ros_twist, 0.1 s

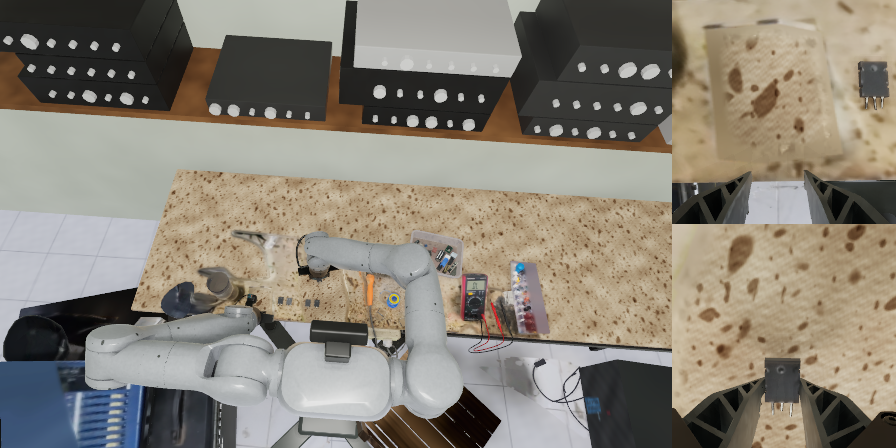R 378 75 36, 0 0 -100, 23 -97 0, 18. L 223 276 38, 34 0 -94, 0 -100 0, 28. Camera -89 15 1324, 48 1 -88, 6 -100 2

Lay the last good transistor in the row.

right_twist: {linear: {x: 0.003, y: 0.000, z: 0.005}, angular: {x: 0.00, y: 0.00, z: 0.00}}
right_gripper: {position: 0.015}
left_twist: {linear: {x: 0.000, y: 0.000, z: 0.000}, angular: {x: 0.00, y: 0.00, z: 0.00}}
left_gripper: {position: 0.028}
